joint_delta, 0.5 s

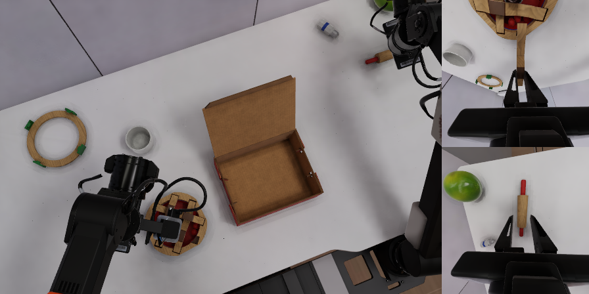R joints -14 130 -112 52 -17 77, 441 -497 53, 20 -38 -90, -97 3 -23, 34. L joints -32 108 -94 70 16 91, 286 213 109, 16 21 -96, -85 53 -3, 13. Camera 171 51 843, 24 -9 -97, -36 -93 0

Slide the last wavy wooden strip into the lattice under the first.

R500500500500500500501 L408511558459560466487
